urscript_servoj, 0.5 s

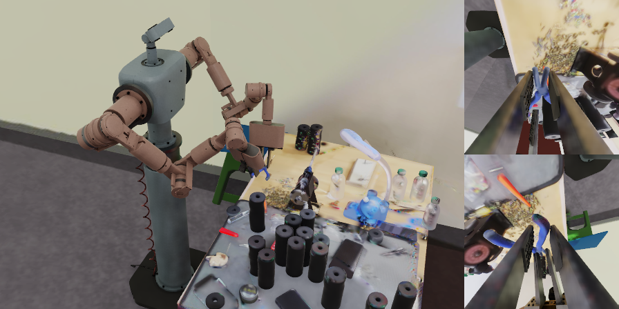R joints -58 113 79 -96 6 116 134, 433 -4 157, 15 39 -91, -94 35 0, 22. L joints -130 -107 134 -92 -27 115 -151, 459 73 150, 8 -27 -96, 100 0 8, 19. Camera 869 -1475 1293, -28 78 -56, 94 34 0
servoj([-1.0153, 1.9733, 1.3766, -1.6783, 0.1105, 2.0234, 2.3443]) # right
rq_move(188) # right
servoj([-2.2736, -1.8634, 2.3473, -1.6123, -0.4771, 1.9988, -2.6353]) # left
rq_move(195) # left

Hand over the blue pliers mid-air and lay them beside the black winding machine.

servoj([-1.0093, 1.9731, 1.3787, -1.6849, 0.1098, 2.0351, 2.3397]) # right
rq_move(136) # right
servoj([-2.2776, -1.8567, 2.3553, -1.6132, -0.4869, 1.9942, -2.6446]) # left
rq_move(255) # left
